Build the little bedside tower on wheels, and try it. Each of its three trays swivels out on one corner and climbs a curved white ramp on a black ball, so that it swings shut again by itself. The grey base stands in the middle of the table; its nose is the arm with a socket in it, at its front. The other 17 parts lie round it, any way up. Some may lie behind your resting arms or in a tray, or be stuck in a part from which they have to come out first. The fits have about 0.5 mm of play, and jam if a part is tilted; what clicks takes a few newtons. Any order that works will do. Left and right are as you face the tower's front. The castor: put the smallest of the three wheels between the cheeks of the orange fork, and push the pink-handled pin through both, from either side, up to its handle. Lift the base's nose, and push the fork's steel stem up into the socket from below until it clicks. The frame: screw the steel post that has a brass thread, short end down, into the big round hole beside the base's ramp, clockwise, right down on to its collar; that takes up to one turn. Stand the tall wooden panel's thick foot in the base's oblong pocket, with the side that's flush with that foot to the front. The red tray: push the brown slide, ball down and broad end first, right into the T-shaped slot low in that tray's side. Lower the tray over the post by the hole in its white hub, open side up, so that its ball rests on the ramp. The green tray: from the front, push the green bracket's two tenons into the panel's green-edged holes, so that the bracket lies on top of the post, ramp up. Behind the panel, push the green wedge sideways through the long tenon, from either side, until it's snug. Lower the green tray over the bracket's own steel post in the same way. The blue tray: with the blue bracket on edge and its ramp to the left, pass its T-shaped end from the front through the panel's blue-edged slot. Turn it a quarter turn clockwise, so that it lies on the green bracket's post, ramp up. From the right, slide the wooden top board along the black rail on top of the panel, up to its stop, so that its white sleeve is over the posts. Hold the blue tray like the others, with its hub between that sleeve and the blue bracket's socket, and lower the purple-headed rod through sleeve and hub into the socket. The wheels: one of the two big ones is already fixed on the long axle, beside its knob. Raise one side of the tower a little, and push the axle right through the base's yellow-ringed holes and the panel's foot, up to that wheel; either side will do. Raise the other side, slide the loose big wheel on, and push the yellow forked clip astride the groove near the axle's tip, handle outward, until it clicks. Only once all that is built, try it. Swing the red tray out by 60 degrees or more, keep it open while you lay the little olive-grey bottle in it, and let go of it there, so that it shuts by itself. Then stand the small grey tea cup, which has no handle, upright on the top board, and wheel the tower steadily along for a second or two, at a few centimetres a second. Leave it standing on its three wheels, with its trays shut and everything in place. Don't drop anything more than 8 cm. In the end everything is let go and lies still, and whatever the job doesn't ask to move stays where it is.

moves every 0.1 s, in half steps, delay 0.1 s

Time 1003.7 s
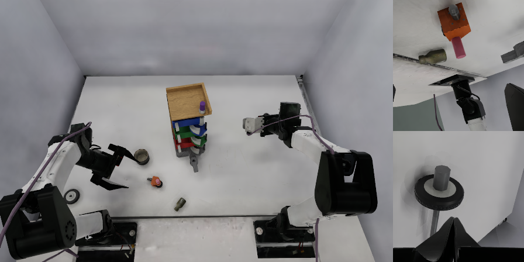C558 R575692386474567569494427568000 L444690325551586507537471588092

R494512489491498502500
R495510491493500501500
R498508491493500501500
R500508490493500501500
R500508490493500501500
R499508493493500501500
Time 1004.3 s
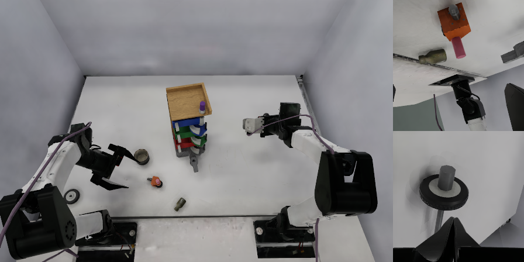C558 R575693385474568568494428570000 L444690325551586507537471588092

R499508493
R499508493
R498510491
R500510490493500501500
R500510490
R500510490
R499510493
R499510493
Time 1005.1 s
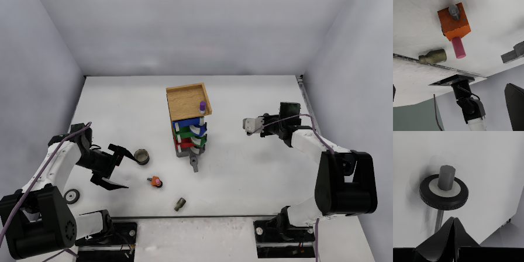C558 R575693385474569568494429570000 L444690325551586507537471588092

R499508493
R501506494
R503524472494498502534
R508538455494498502534
R508548443491496502528
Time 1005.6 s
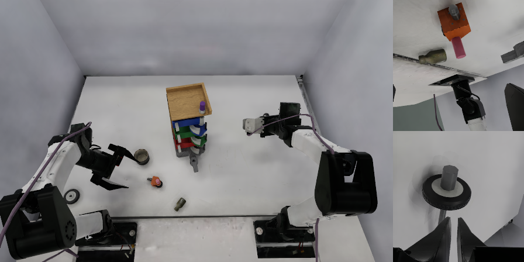C558 R575694384474569567494430571019 L444690325551586507537471588092

R506540449494496502500
R506524462
R505516468
R507518464
R505516471
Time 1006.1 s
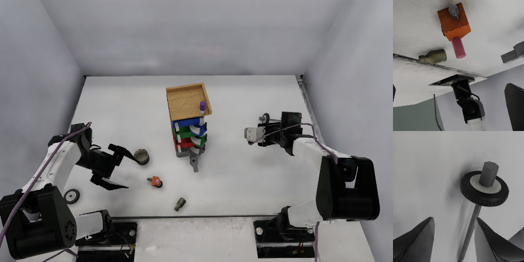C558 R577700377474572564495432574034 L444690325551586507537471588092

R501510479
R497506487
R498494501504496499500
R500484513506498498500
R500484513
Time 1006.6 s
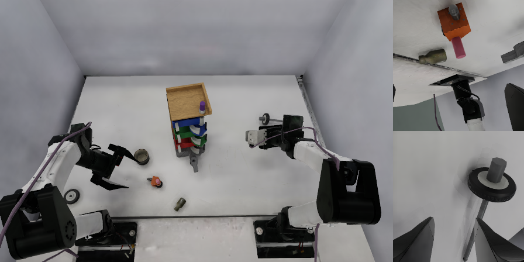C558 R577700375474572565495432573034 L444690325551586507537471588092

R499484511
R501490507
R501494504
R502494503
R502496503
R501494504
R501496504
R501496504
R502494503
R502494503
R502494503
R502494503
R502496503502500499512
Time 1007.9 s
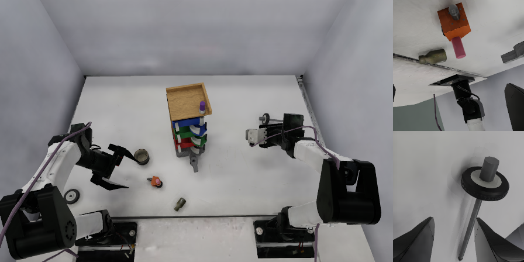C558 R577699376474571566495431572034 L444690325551586507537471588092

R501494504502500499512
R500496503502500499509
R500496503
hold
hold
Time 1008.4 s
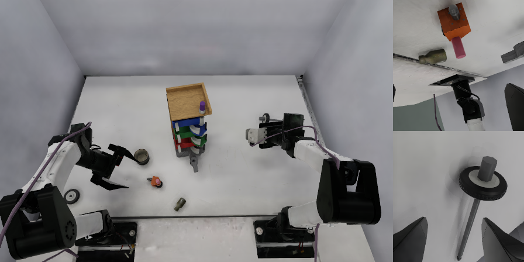C558 R577699376474570566495431572046 L444690325551586507537471588092

hold
hold
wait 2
R495484517498514501500
R490472533496530501500
R485470545494538502500
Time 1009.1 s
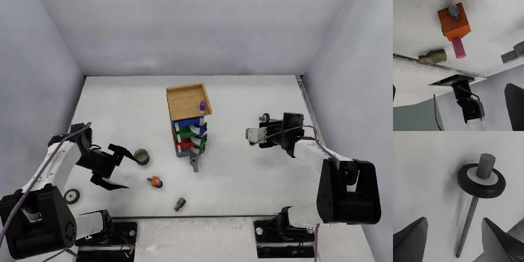C558 R578698377475571566495431572046 L444690325551586507537471588092

R488488540490542503500
R504518518482538504500
R511538504481530502500
R512542499484520502500
R506540501488512501500
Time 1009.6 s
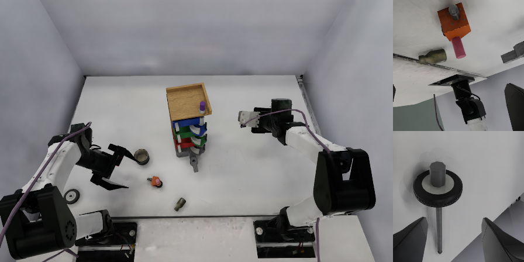C558 R574691387487569571507429571046 L444690325551586507537471588092

R500536503491508502500
R496530508494506502500
R496524514497506502500
R495520517
R496514514
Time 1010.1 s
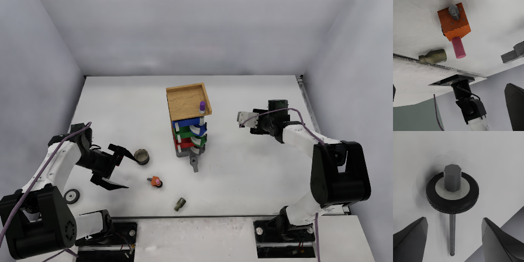C558 R575696388490573568510433573046 L444690325551586507537471588092

R497510510
R498508507
R497506505
R497508505
R497508502
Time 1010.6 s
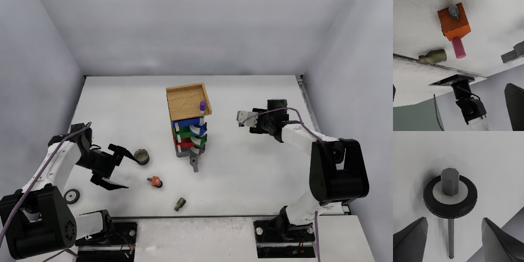C558 R575697389490572568510432573046 L444690325551586507537471588092

R497508502
R497510502
R497510502
R497510502
R497510502
R497510502
R497508502
R498504501
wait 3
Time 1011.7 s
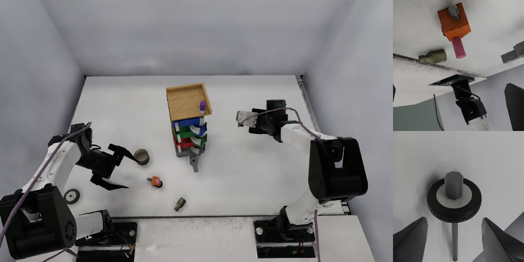C558 R575698389490573568511433573046 L444690325551586507537471588092

R499512511
R497524522
R498526520
R498526520
R498518520
R497512522
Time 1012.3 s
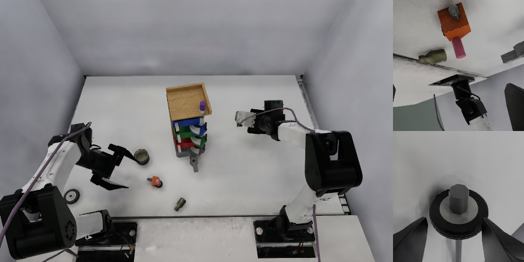C558 R574702392491573567512434574046 L444690325551586507537471588092

R496514521
R498512517
R497510515
R499508511
R497508510
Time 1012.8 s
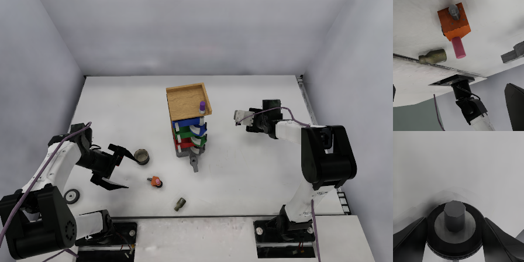C558 R574705395491573568512433573046 L444690325551586507537471588092

R497508510
R498506507
R498504504
hold
R500498500
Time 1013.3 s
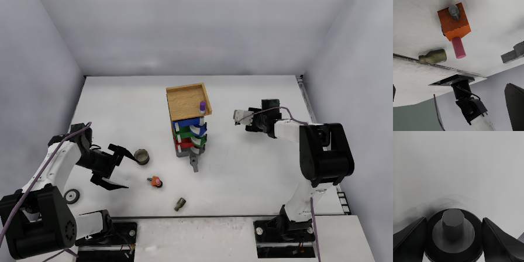C558 R574706396490573568512433573046 L444690325551586507537471588092

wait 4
R500500500500500500479
R500500500500500500479
R500500500500500500484
hold
hold
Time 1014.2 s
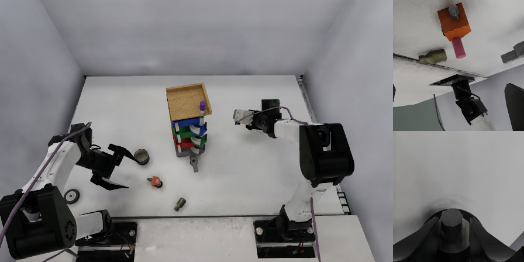C558 R574706397490572568512433573025 L444690325551586507537471588092

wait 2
R500500500500500500476
R500500500500500500476
R500500500500500500485
R500500500500500500485
R500500500500500500485
R501478494
R501458492
R501442492
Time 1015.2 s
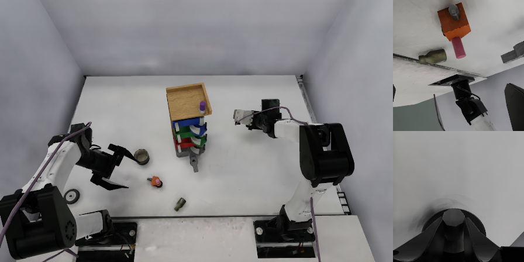C558 R574706396491573568512433573017 L444690325551586507537471588092

R501426492
R499414496
R501416494
R501440492
R501462489
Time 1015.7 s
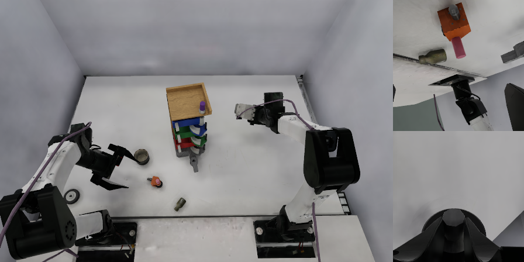C558 R574696397490572568512433573017 L444690325551586507537471588092

R501484494
R500490500
R500486503
R501486504
R500488503
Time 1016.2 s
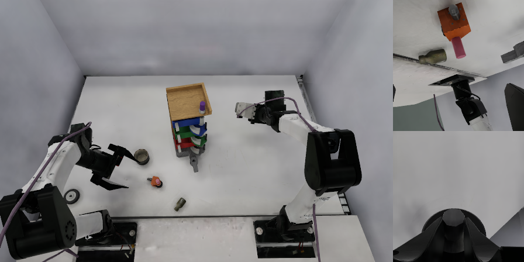C558 R574695396491573568512433574017 L444690325551586507537471588092

R500488503
R500490503
R500490503
R500490500
R500490500
R500490500
R500490500
R500490500
R500490500
R500490500
R501490502
R504472505501510512490 L502498516503502500500
R508454507503520523490 L504498530506502501500
R509440508505528532490 L506494559510504500500
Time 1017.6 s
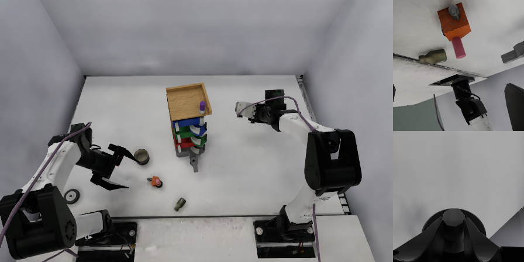C558 R574694397491573568514434574017 L444690325551586506537471588092

R511436504506534536490 L508490588517504499500
R512450496503528533490 L510488587517504499500
R513458494502526532490 L515488593522502498500
R512464493501524530490 L520488594520502497500
R511464494501524530490 L525486605522504495500
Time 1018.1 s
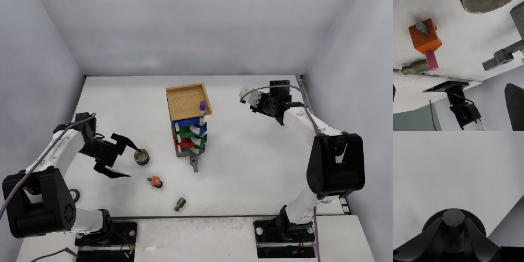C558 R574685399490569571534435568017 L445690335551586509539468586092

R509466495503520526490 L523488591519502495500
R509460495503520526490 L528488593521502494500
R511456494504520528490 L532488592521504494500
R511452494504522530490 L539486604522504493500
R508458494504518525490 L535488592521504491500
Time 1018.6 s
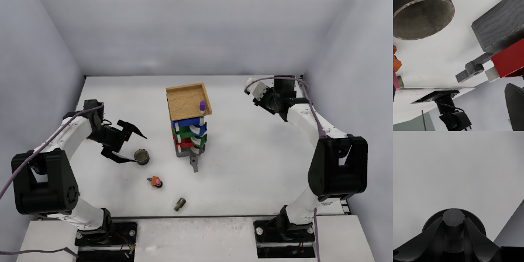C558 R575679398490568573553442562017 L449690351551585514541461582092

R508458494505518526490 L538490590521504491500
R507458492504520528490 L543490591521504491500
R507454492504522530490 L552490602523506490500
R508456494503518526490 L545488587523504490500
R508454494505518526490 L547490585523504490500
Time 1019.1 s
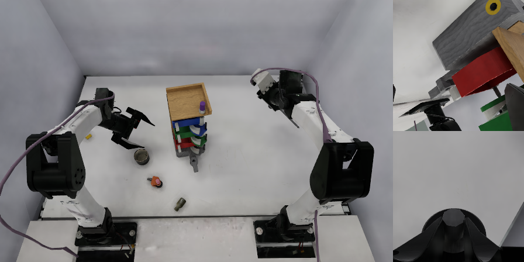C558 R576674398490566575566448555017 L454690364553583519543455578092

R508454491504518528490 L551490584523504490500
R507454489504520530490 L561490597524506489500
R505458491503518526490 L557490582521506488500
R505456491504518528490 L558492579521506488500
R504454489504518528490 L560492580523506487500
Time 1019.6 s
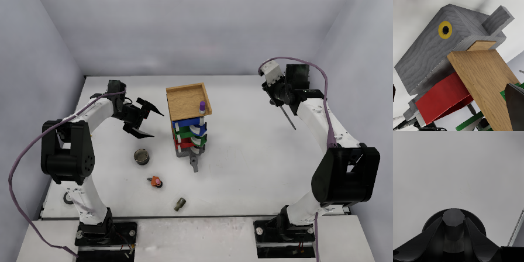C558 R576666397489563577579458545017 L463692378557579524543447573092

R506452488504520530490 L571492589524508486500
R507456489504516528490 L565492576523508487500
R504446486506520533490 L547488552517506489500
R504438482505524539490 L526482533514502492500
R502430480506528546490 L517478525512502493500
